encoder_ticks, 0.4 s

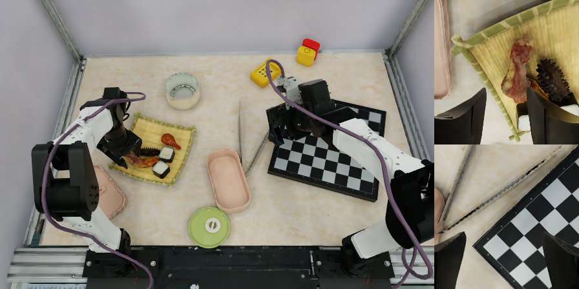R joints 21 86 60 -23 -9 -2, 344 -144 126, 54 39 -75, 47 -88 -11, 86. L joints 1 97 65 -53 -9 -52, 294 313 58, 8 16 -98, 81 -59 -3, 46. Camera -160 15 960, 48 3 -88, 1 -100 -4
2289,3023,2729,1785,1947,2027,86,2059,3156,2790,1450,1941,1456,46

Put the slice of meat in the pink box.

2289,3023,2729,1785,1947,2027,86,2056,3166,2766,1505,1940,1449,46
